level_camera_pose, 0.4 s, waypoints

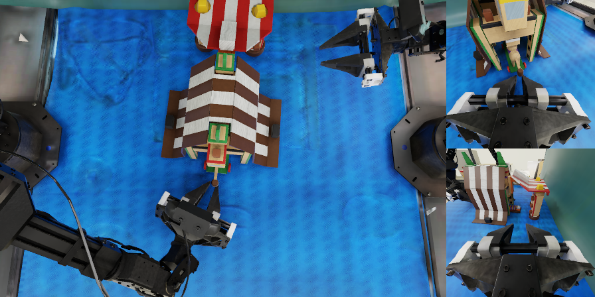R 222 588 324, -97 26 -2, -2 -1 100, 30. L -24 645 47, 35 51 79, 91 1 -42, 8. Camera 678, 0 98 20, 100 0 0
R556647331403526498498499600030 L494661262535551579591501458008

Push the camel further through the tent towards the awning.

R556647331403526498498498600030 L494660262536551578591500458008
